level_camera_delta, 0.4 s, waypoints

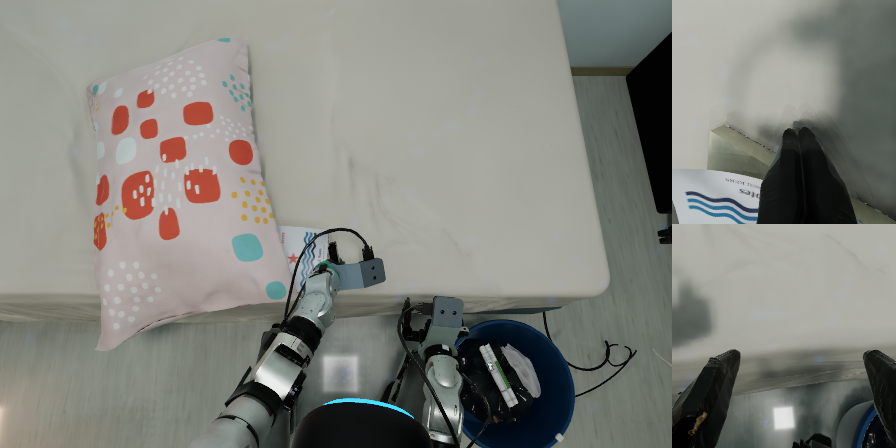R 181 842 94, 5 60 80, 99 5 -10, 77. L -1 899 192, 17 86 49, 17 46 -87, 0. Camera 915, 0 96 30, 100 0 0

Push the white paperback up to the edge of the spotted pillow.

R500500500500500500501 L472507509501487498500
